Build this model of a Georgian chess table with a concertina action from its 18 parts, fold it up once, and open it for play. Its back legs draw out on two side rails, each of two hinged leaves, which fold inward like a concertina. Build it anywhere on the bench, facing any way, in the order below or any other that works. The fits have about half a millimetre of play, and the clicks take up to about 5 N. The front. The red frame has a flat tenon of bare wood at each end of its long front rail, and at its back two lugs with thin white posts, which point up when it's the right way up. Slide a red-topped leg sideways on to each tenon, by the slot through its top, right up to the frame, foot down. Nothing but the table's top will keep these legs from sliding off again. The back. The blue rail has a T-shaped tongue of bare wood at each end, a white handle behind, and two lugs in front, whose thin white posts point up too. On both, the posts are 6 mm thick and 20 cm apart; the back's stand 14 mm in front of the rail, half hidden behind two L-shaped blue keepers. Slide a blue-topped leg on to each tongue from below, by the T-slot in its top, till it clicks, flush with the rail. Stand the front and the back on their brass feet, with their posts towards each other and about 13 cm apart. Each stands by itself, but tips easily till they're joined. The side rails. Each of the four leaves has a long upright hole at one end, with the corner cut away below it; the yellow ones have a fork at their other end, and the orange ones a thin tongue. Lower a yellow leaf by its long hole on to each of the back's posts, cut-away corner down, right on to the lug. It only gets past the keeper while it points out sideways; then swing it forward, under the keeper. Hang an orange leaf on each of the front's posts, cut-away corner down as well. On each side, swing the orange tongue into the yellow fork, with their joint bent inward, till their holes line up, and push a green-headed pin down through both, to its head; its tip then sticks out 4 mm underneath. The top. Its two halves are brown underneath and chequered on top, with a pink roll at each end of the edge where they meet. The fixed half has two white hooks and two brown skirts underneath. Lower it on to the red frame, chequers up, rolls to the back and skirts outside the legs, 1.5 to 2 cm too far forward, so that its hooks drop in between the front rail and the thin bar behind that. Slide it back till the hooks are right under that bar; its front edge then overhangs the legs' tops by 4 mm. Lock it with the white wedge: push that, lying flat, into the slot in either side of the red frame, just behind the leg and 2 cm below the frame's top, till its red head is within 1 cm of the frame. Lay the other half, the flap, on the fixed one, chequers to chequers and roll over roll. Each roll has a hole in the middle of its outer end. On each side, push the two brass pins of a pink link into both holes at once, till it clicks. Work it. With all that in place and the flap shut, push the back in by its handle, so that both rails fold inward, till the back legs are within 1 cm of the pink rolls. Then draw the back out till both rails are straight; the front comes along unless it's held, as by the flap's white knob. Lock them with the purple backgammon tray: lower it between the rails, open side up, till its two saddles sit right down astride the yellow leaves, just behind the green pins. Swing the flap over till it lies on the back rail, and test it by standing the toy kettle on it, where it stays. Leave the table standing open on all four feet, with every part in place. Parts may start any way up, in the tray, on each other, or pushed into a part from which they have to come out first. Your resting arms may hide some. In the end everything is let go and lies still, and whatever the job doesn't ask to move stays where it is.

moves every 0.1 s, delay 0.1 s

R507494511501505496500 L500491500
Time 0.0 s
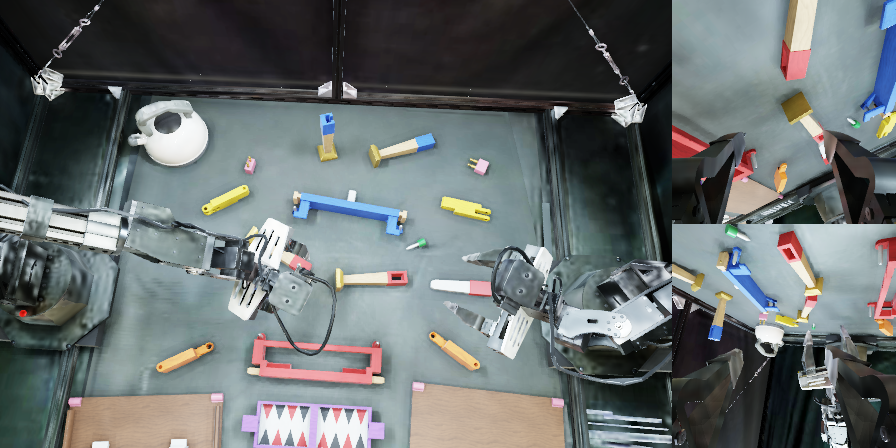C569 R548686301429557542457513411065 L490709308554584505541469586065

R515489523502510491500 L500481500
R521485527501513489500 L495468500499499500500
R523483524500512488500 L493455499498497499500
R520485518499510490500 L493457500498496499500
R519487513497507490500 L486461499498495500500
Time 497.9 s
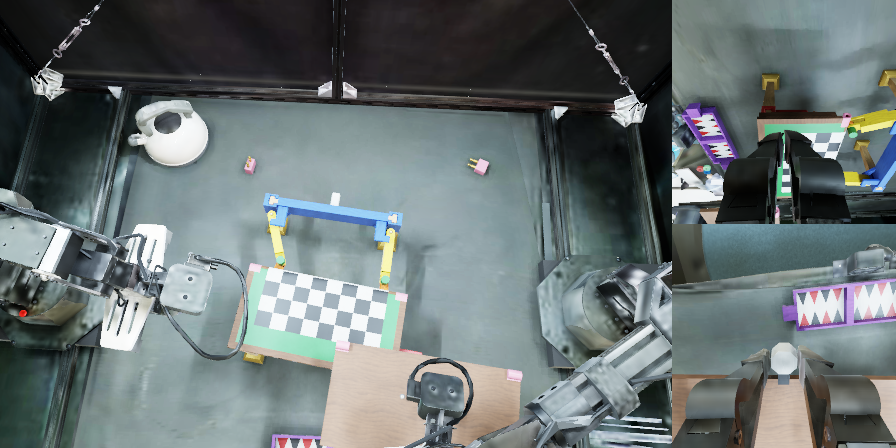C569 R528682236501600497401502515020 L452677289532595495516500599000

R469498516499502503490
R471498516500502503490
R469499518
R464500524
R471498521
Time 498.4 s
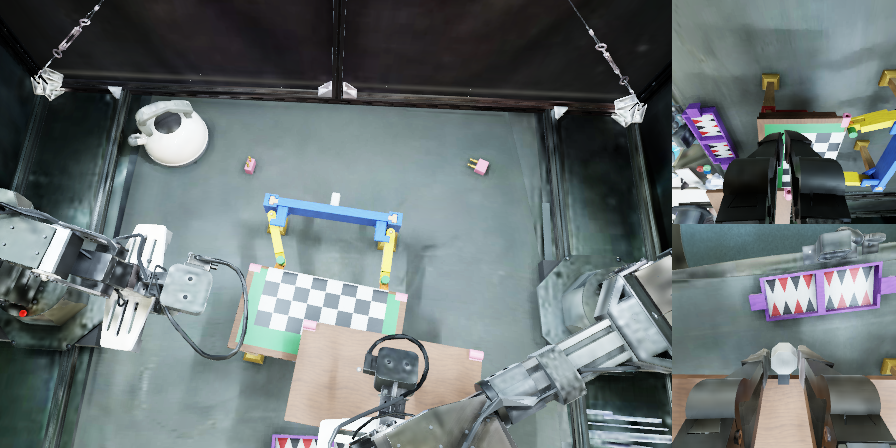C569 R516685244501600497401502517020 L452677289532595495516500599000

R472498522499502503490
R471499523
R467501528
R474499524
R476498523
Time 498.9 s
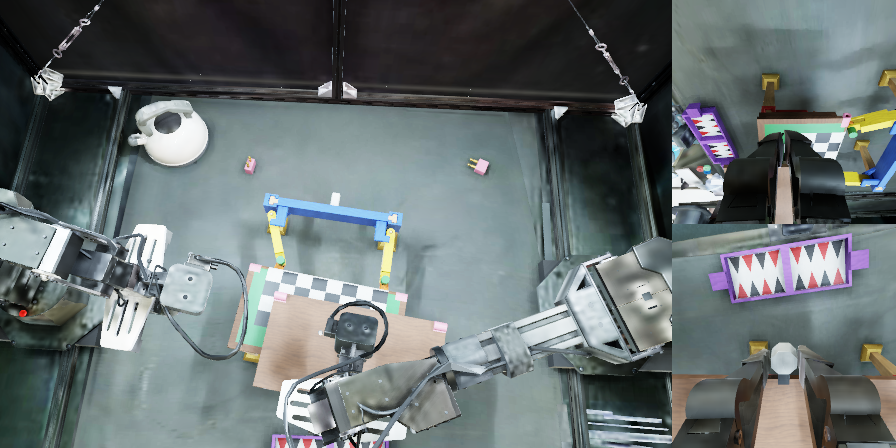C569 R505687255501600496402502518020 L452677289532595495516500599000

R478498522500501503490
R478498522
R480498521
R483498517
R487499513
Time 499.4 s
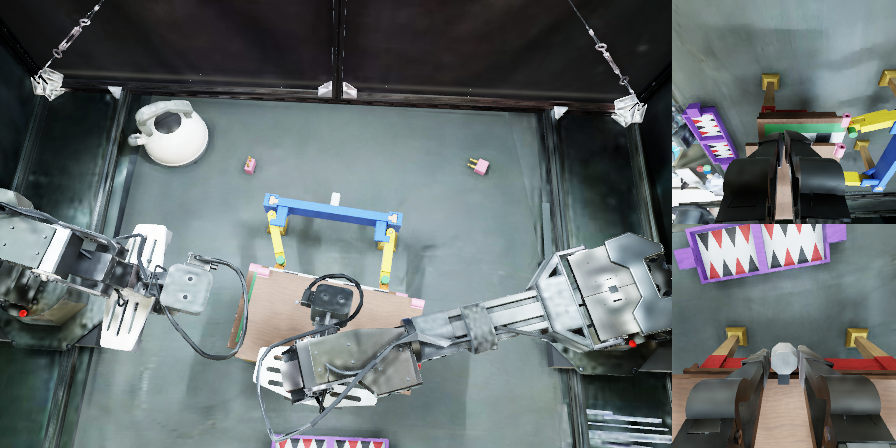C569 R498690264501600496402502519020 L452677289532595495516500599000

R489498510
R489497509499501503490
R491496506499501503490
R493496504500500503490
R494498502500500504490
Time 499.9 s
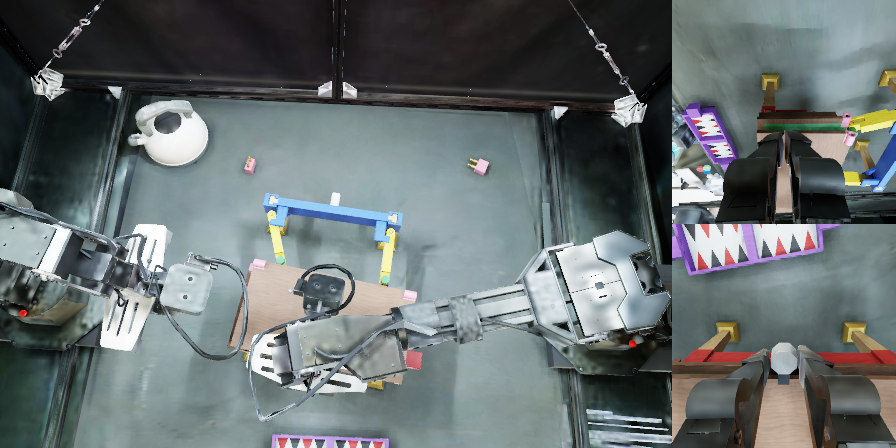C569 R496692267502600496402503520020 L452677289532595495516500599000

R495500501500500503490
R497502501
R497500502
R497498501
R498497502
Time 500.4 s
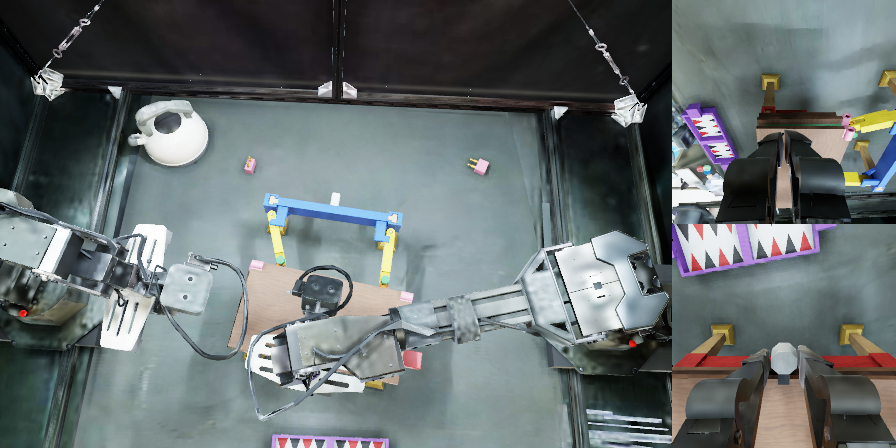C569 R495694267501600495402501520020 L452677289532595495516500599000

R498496502
R498495502
R498495502
R498495502
R498495501
R499495502
R499496502
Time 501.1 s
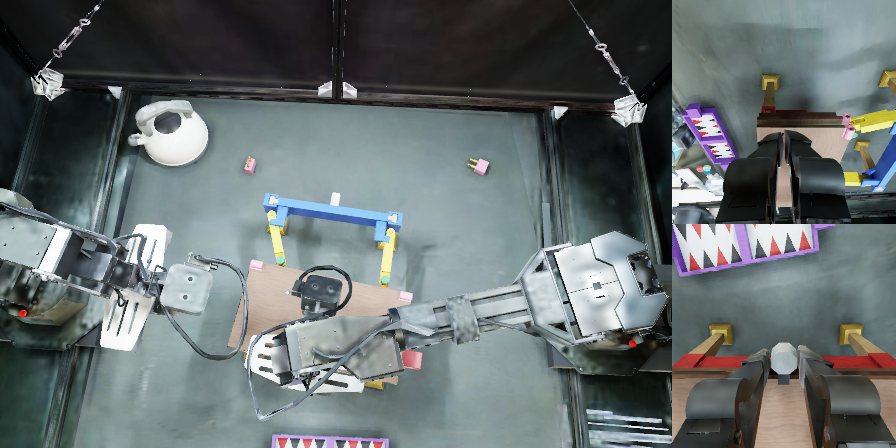C569 R495694267500600496402501520020 L452677289532595495516500599000

R499496500
R500498500
R500498500
hold
hold
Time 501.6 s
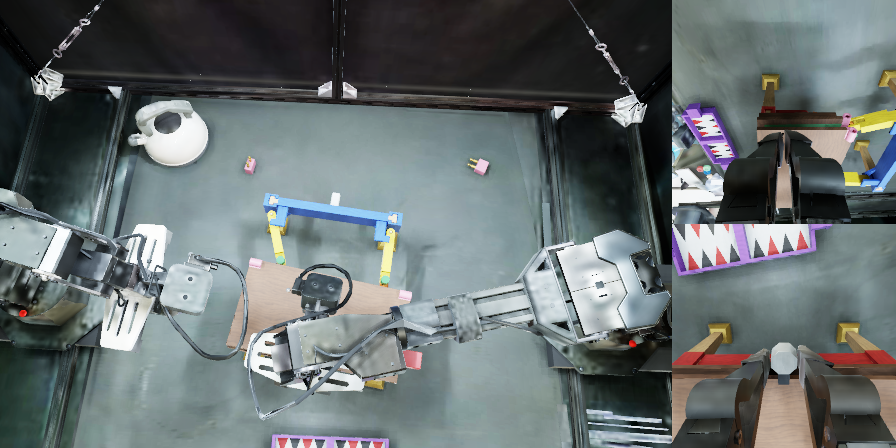C569 R494693267499600496402500520020 L452677289532595495516500599000

hold
R500503500
R500506501
R501506500
R500506500
R500507500
R501509500
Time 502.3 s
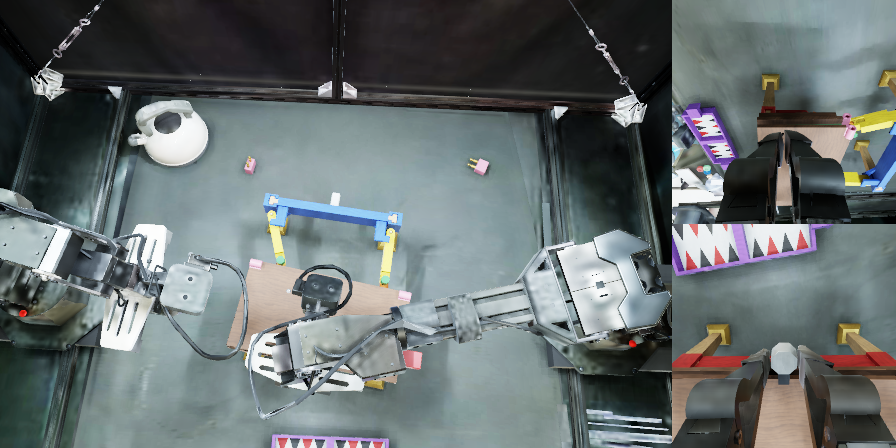C569 R494695267499600496402500520020 L452677289532595495516500599000

R501510499
R500507499
R501505499
R501504499
R501504499
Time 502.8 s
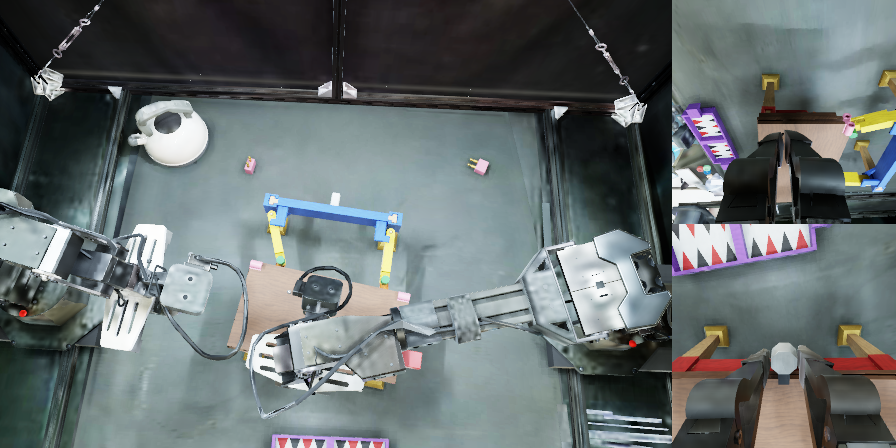C569 R494696267498600496402499520020 L452677289532595495516500599000

R501503499
R501503499
R500503500
R500503500
R500503500
R501503499
R500502500
R500502500
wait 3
R500501500500500500517
R500501500500500500517
R500501500500500500514
hold
hold
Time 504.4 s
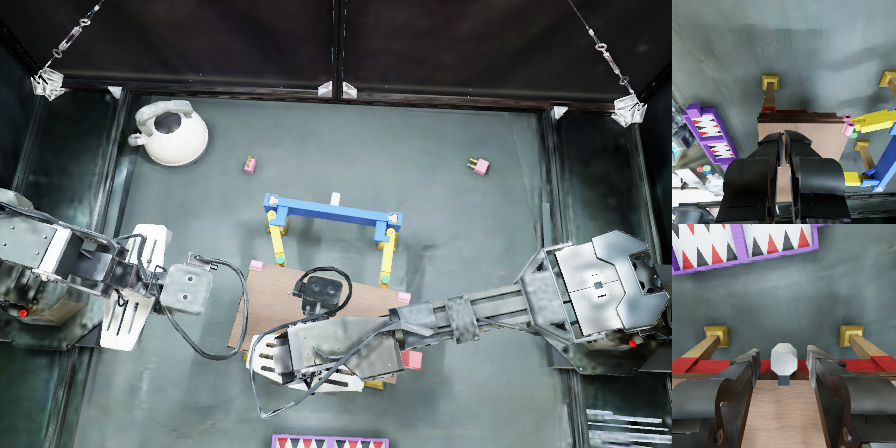C569 R494697267499600496402500520035 L452677289532595495516500599000

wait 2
R500489500
R501480501
R506470502505498502500
R511464503509495504500
R518469504514492507500
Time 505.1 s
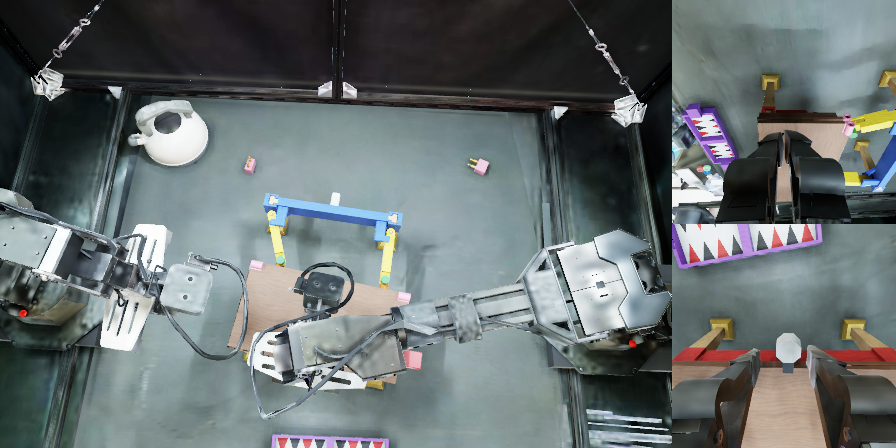C569 R496693269500600499402500519035 L452677289532595495516500599000

R524480502517489508500
R526490503518488508464 L508513497500501501500
R525493505518488508464 L515525495500502502500
R517495505512491506478 L513525496
R514495505511491505500 L512528496501501503500
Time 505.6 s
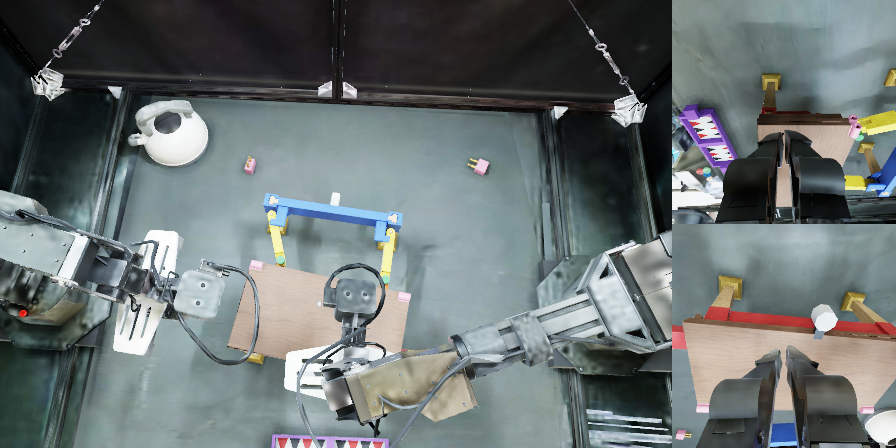C569 R506687271489597522401489502001 L455682288531595494517500599000

R515496506511491505500 L513533496501501503500
R515495505511490505500 L513535496501502503500
R517495504513488506500 L512531497501502503500
R519495506514486507500 L510528497
R519494506515483508500 L511521497
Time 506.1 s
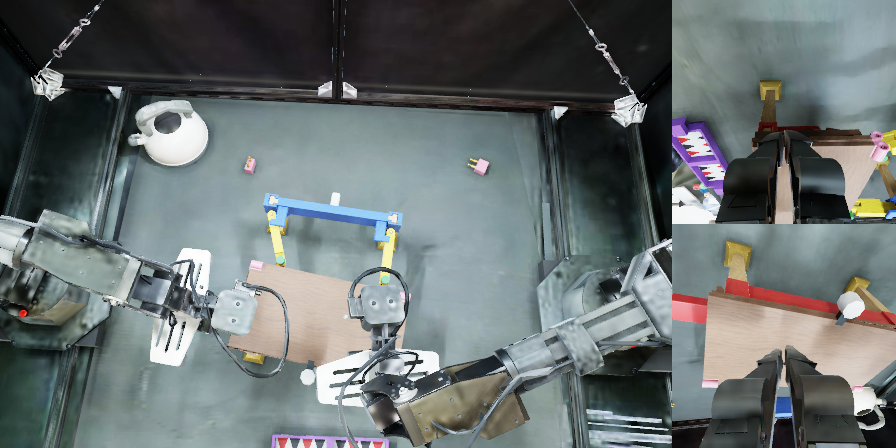C569 R512686274479591536403483485000 L461695287527596495518500598000

R519494505515483508500 L511515497
R518495505515482508500 L508508498
R518496505514482508500 L505501499
R517497503513481508500 L504497499
R516498503513481507500 L503496499
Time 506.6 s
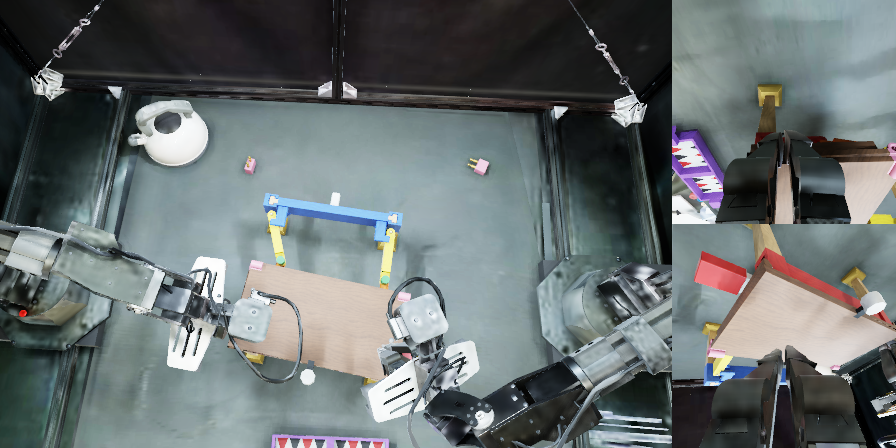C569 R521684277459578546412479457000 L463701286525597496519500598000

R516499501513480506500 L503496498
R515500500513480506500 L503497499
R515502497512479506500 L503496499
R516503497512479506500 L502497499
R516505496512479505500
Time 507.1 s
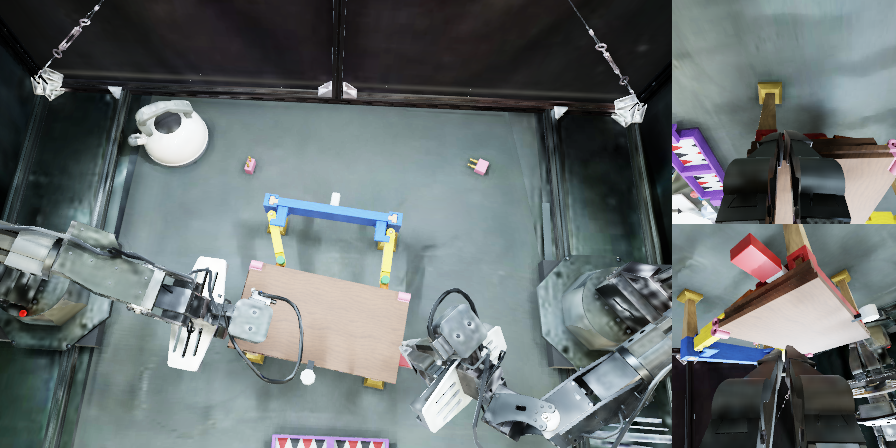C569 R528683277439566544431482430000 L464700286526597495519500598000

R516506495512479505500
R517507494511478505500
R518509494511478504500
R518513493511478504500
R518517492511478504500
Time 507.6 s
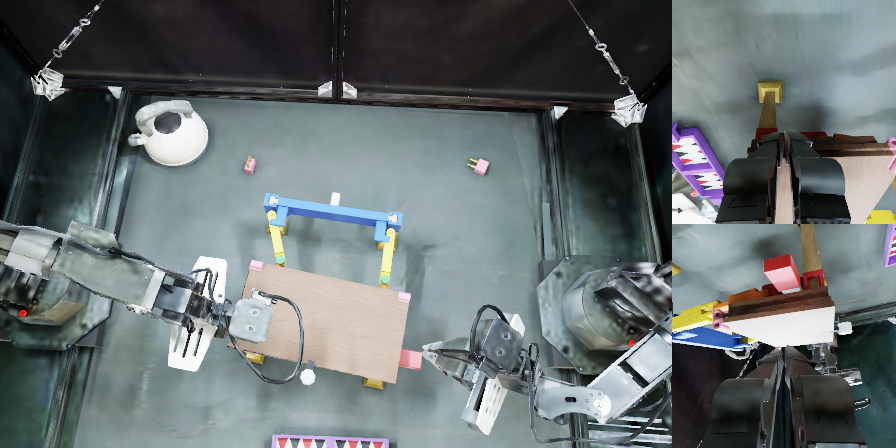C569 R535685276422554531457490410000 L464700286526597495519500598000

R515526492509482503500
R511531494507487501500
R508532496506490500500
R505524497505493500500
R502521498504496499500
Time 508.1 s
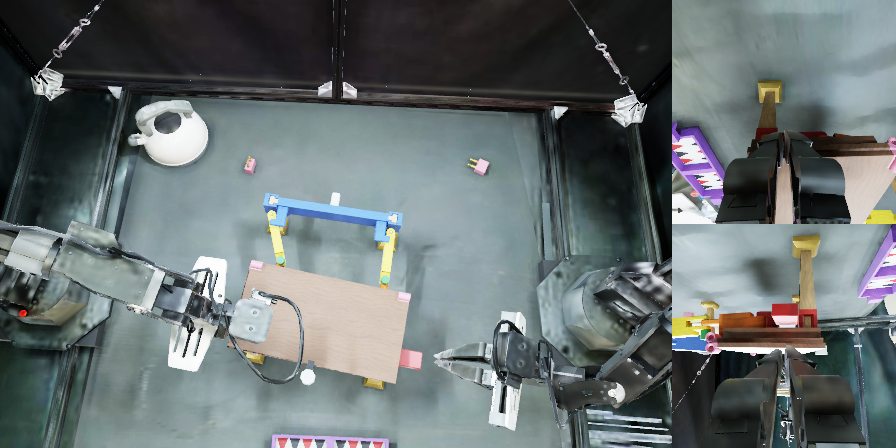C569 R541694274415549518477497403000 L464700286526597495519500598000

R501520498503497499500
R500519499502498499500
R500517500502499499500
R500513501
R498511502503500498500
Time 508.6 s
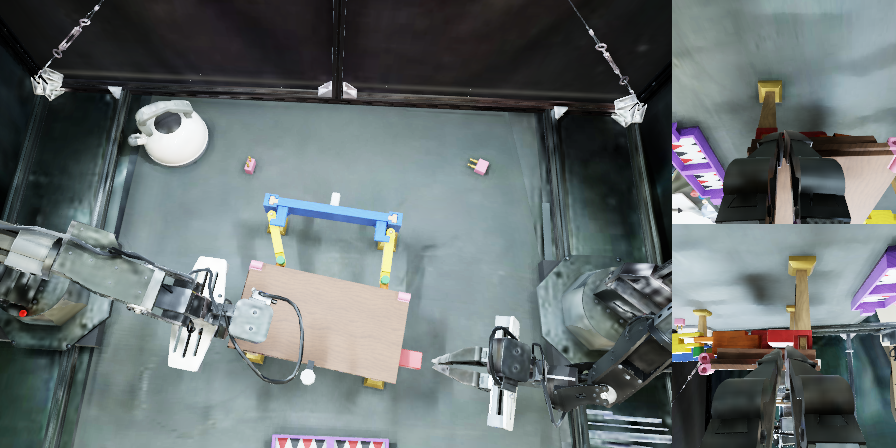C569 R541700273414549516481497402000 L464700286526597495519500598000

R495509503
R493508504
R492507503
R494506501
R496503500
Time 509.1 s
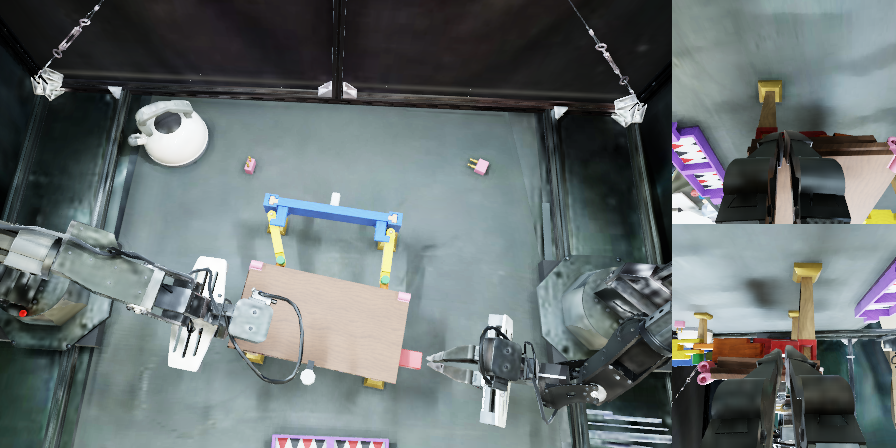C569 R539702274415550516481499402000 L464700286526596495519500598000

R497502499
R497502498
R497501499
R497501499
R498501500
hold
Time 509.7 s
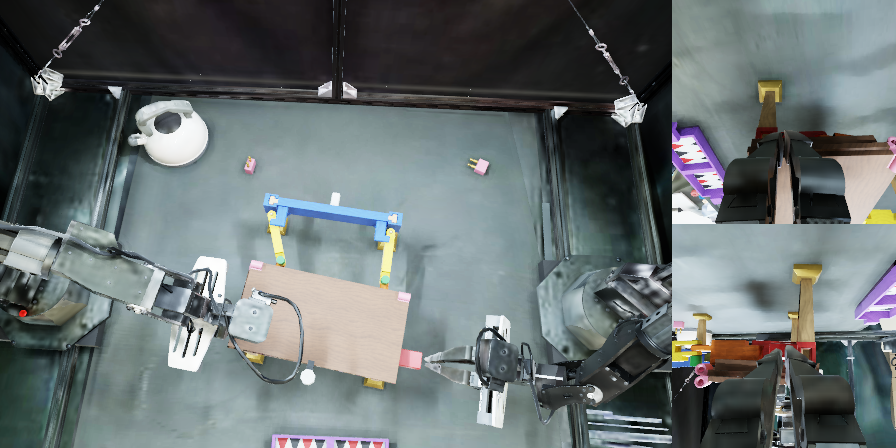C569 R539703274415550516481500402000 L464700286526596495519500598000

hold
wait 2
R499500500 L502501500
R497501500 L503501500
R495501501 L504500500
R495501501 L502502500
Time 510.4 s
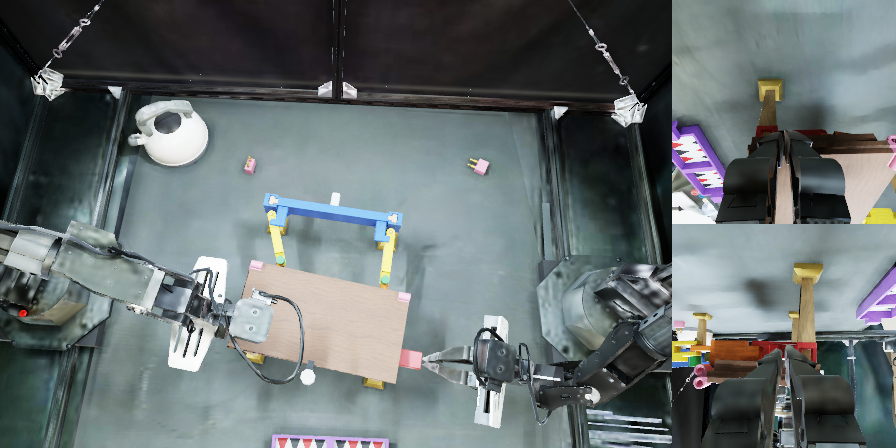C569 R538703274415550517481500402000 L464700286526596495519500598000

R494500501 L502501500
R494499501 L502501500
R495499501 L501502500
R495500501
R495500500
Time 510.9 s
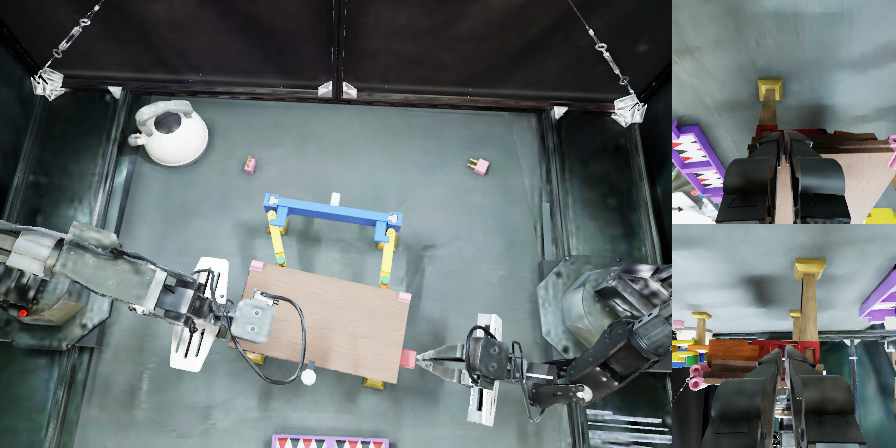C569 R535703274415550517480500402000 L465700286526596495519500598000

R494500500
R495499501
R495499501
R496499500
R498500500
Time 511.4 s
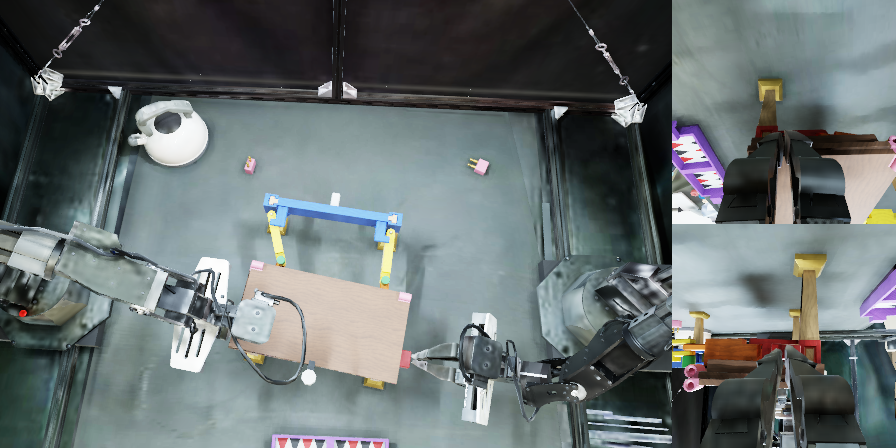C569 R534703275415550517481500402000 L465700285526596495519500598000

R497499501
R498499501
R498499501
R498499502
R498499501
R499499501
R499499501
R498498501
R499499501
R499499501
R499499501
R499499501
R499499501
R506498500 L494496502
R514497499 L489491502
R514486498 L497473497500503498500
R514479497 L505461492500506498500
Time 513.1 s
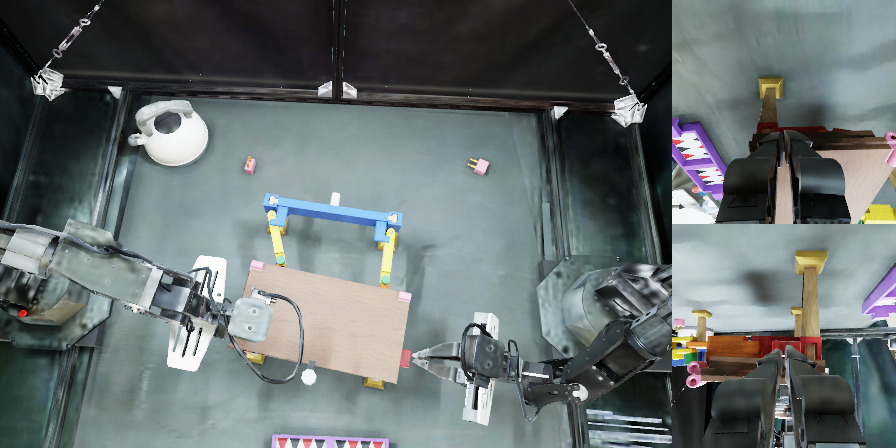C569 R534701275415549518479500402000 L464698286527596495519500598000

R509485498 L516458485499508496536
R505493497 L520462480499509495536
R503499496 L522466479499510494527
R503500496 L516477484499508496508
R503500496 L515477483499507497500
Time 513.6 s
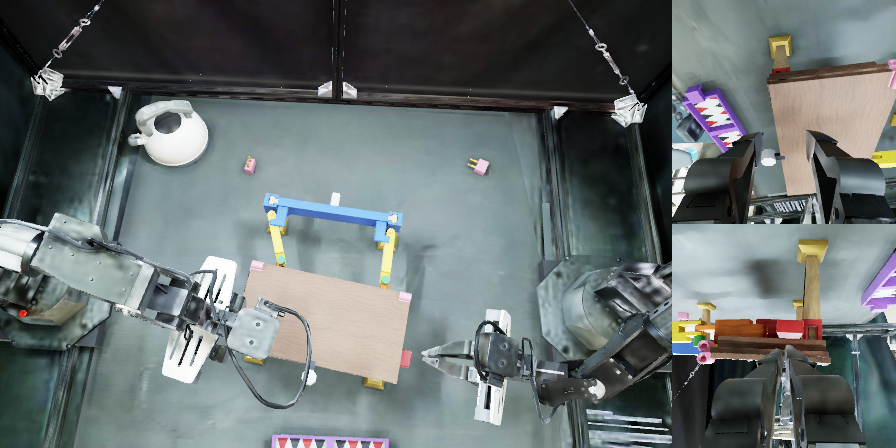C569 R537697275415549518479500402000 L471682280533594491531499595035

R502500496 L516474482499508496500
R502500497 L518470478499510495500
R501501498 L513476483499508496500
L515475486500510496500
L519472488502513495500
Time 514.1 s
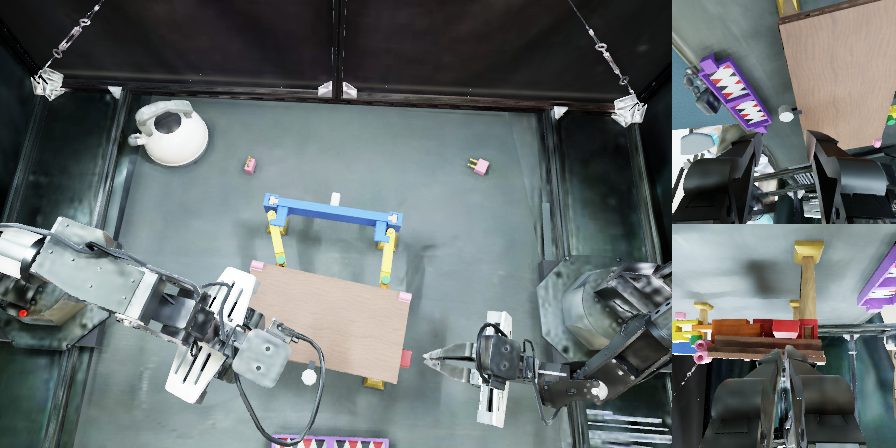C569 R537697274415550517480500402000 L479672273538591485542497591035

L517474490502511496500
L513489507504510500500
L511502524507510503500
L511507536508510504500
L509510541508509505500
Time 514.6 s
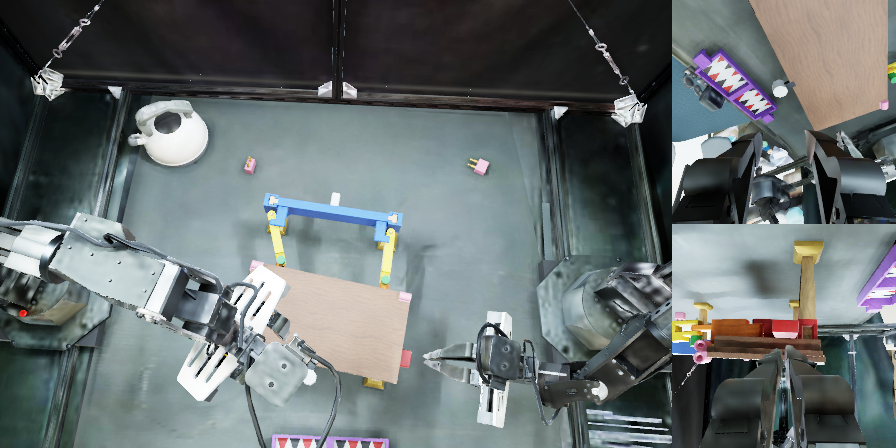C569 R537697274415550517480500402000 L486667274537592485558490581035

L506511541507509505500
L505511540507509505500
L502507529505506504500
L500507529504506505500
L500508533504508505500
